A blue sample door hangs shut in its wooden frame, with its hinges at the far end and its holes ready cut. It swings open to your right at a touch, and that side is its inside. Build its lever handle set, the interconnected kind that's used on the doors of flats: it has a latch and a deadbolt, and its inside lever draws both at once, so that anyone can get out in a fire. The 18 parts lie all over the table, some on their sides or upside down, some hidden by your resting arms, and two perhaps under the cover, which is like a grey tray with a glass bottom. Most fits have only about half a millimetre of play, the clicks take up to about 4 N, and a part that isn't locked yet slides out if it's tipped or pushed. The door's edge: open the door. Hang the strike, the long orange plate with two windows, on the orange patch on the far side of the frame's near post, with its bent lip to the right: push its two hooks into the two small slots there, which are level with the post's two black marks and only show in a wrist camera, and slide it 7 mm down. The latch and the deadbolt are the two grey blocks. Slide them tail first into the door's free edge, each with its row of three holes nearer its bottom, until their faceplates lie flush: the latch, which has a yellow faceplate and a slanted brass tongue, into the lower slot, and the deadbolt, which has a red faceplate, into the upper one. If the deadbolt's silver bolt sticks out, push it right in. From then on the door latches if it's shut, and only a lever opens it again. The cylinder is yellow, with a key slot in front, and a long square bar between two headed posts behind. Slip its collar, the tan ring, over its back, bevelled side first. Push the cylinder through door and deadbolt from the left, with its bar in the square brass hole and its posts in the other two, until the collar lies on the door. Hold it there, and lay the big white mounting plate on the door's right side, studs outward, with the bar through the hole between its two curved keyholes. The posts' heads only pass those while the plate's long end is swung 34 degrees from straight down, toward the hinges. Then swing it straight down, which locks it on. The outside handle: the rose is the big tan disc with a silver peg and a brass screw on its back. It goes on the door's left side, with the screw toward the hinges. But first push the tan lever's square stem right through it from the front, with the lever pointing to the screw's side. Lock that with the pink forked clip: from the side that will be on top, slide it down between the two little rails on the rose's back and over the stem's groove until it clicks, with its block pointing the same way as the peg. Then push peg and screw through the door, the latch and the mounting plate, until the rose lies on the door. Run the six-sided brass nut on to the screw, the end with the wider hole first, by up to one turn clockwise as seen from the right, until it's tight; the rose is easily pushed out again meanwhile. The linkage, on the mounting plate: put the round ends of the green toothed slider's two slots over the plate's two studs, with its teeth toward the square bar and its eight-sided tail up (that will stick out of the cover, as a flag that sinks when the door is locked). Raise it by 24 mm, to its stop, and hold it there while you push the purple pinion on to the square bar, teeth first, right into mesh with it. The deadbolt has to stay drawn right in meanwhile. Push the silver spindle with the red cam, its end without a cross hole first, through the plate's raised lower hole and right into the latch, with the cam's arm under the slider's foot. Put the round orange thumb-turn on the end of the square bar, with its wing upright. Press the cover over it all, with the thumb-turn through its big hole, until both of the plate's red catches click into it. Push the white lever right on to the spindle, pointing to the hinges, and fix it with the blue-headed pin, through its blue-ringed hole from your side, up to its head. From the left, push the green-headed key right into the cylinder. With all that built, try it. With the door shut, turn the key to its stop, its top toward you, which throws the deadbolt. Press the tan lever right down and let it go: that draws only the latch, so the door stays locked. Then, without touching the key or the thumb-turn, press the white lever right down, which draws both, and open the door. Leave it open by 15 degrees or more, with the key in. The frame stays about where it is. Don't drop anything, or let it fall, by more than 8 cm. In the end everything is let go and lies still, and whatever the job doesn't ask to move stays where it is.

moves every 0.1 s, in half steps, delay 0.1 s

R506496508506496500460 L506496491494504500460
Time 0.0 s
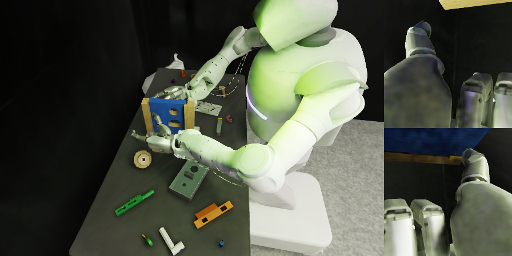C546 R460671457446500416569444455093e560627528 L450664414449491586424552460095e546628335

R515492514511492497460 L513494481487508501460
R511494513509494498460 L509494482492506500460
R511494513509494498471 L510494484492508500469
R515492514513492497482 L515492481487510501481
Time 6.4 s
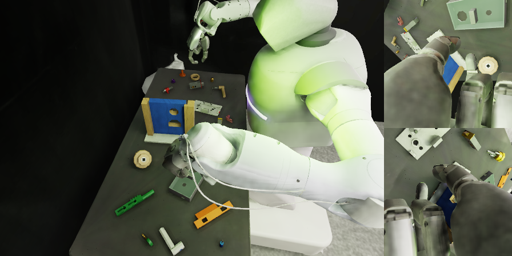C546 R509644506528595488594471485020e593593551 L498641350526594522404524513020e584596302

R513492514511492497500 L511494482491506502500
R513492512509492498500 L510494484491506502500
R509494506506496500500 L506496491494504498500
R506496508506498500500 L505498495496504499500
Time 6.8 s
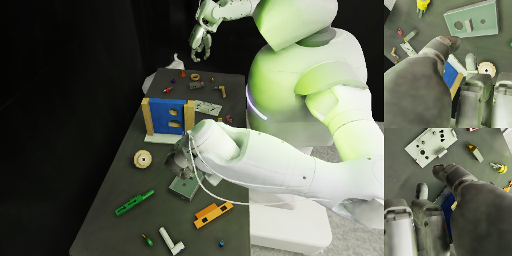C546 R512642509529596497595470488020e594592551 L500640347527595514404525516020e585596301

R508496508507496498500 L506498493
R508494508507494498500 L504496493496504501500
R508494508506494500500 L504498493
R504492507506496502500 L505498495496502499500
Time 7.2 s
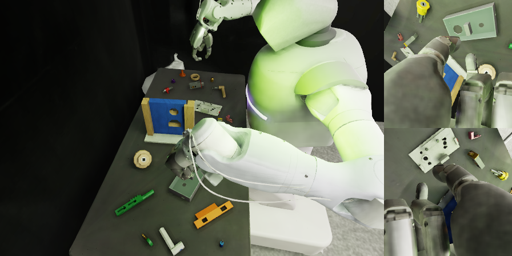C546 R513641511531595503595470489020e594591551 L501640345527596511405525518020e586596301

R504494507504496499500 L503498495
R505496505504496499500 L503498495498502501500
R503494505504498501500 L503498495498502501500
R505496505504498499500 L503498497498502499500
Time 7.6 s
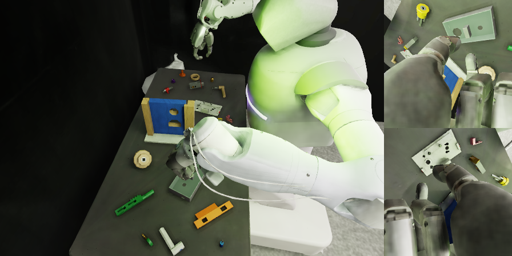C546 R515640512531595507595470491020e595589551 L502639344527596509405525519020e586596301

R503496503 L503498497
R501496502504498501500
R505498505
R505496505504496499500
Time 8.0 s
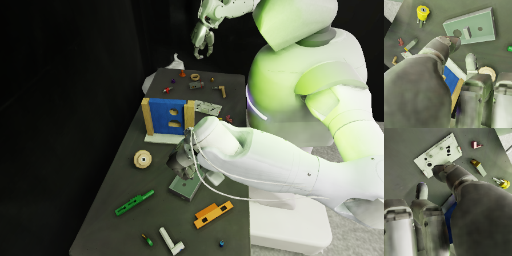C546 R515640513531595509595469491020e596587551 L502639344528596508405526519020e586596301

R503496505
R503496505504498499500
R505498505504498499500
R503496503504496501500
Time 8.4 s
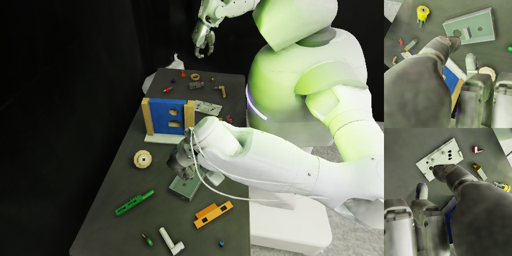C546 R516639514532594513595469492020e596585551 L502639344528596508405526519020e586596301

R503496503504496501500
R503498503
hold
hold
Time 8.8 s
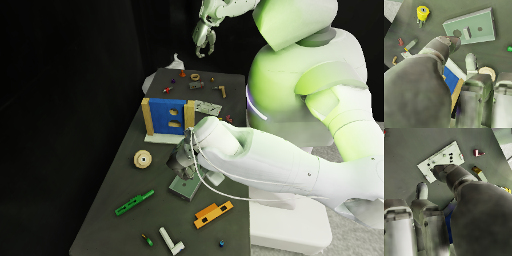C546 R517639515531594515595469494020e597583551 L502639344528596508405526519020e586596301

hold
R496500493502496501500 L491502510497504503500
R490500485501494502500 L483502518497508505500
R489498480503492503500 L480502522496510507500
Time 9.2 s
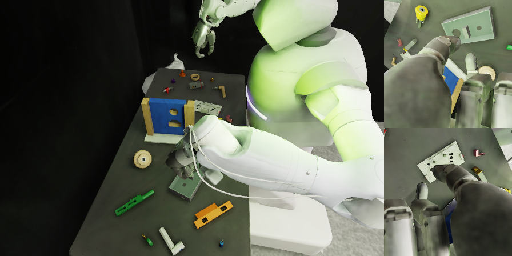C546 R516639514530594516595470495020e596582550 L501639345526596506405525521020e585596301

R493498486501494502500 L486502515497506505500
R493500486501494502500e491512502 L487502517499506504500
R490500485503494505500e487512501 L482502520498508506500
R492502483503494503500 L480502522496508507500
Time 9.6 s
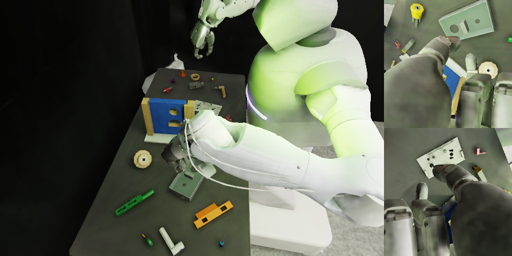C546 R514638510527594519596472499020e593581550 L497639349522597503406521525020e582595302

R490500483503492503500 L480502522496508507500
R490500483501492502500 L480502522496508507500
R490498485501492504500 L482502520497508505500
R490498485503492505500 L482502520497508505500
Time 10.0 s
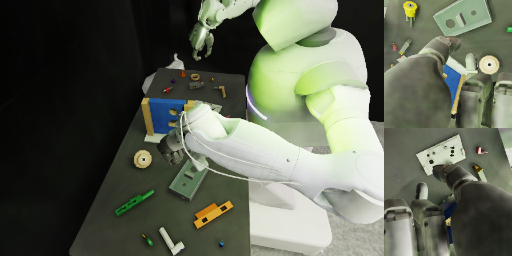C546 R512638507524595522597475504020e591579549 L493639353517598499406517530020e577594303

R488500482503492503500 L482502522497510505500
R489500480503492503500 L482502522497510505500
R489498480503492505500e485496496 L482502522496508507500
R489498480503492505500e485498496 L480502522498508508500
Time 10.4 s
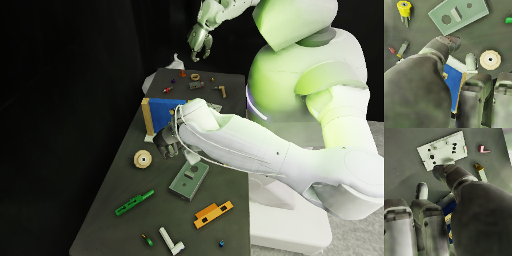C546 R510638503519595526597478509020e588576548 L489640357513599495408514536020e573594305

R490500483503492503500 L480502522498508506500
R490500485503492503500 L484502521497508505500
R490500483503492505500 L484502521497508505500
R489500480503492505500 L482502520497508505500
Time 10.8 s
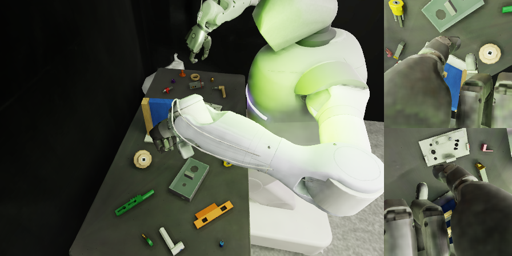C546 R508638500516595528597480514020e585575547 L486640361509599493409511540020e570593306

R489498480503492503500 L480502522496508507500e480484511
R488498482503492503500 L482502522496510507500e480484511
R488500482503492505500 L480498522498510508500
R488500482503492505500 L480502522497508505500
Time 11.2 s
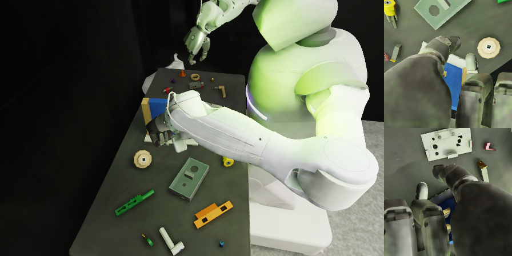C546 R505638496511594531596483520020e582572545 L481640365502599489412507546020e565591308

R490500483503494503500 L484504521497506505500
R491498485503494503500 L484502521498508506500
R491498485501494502500 L483502518497508505500
R491500485501494502500 L485502517497506505500
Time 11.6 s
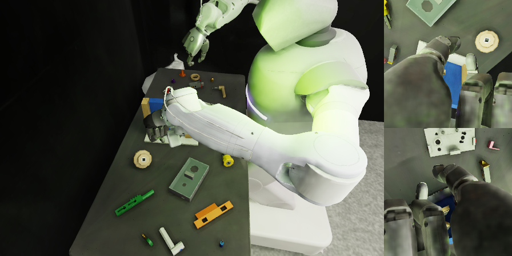C546 R503637492507594534596485524020e579570543 L478640369498599487414505551020e561590310

R493500488501494502500 L487502517499506504500
R493500488501494502500 L488502515499506504500
R492500490501496502500 L488502513497506503500
R494500490501496502500 L491502512497504503500
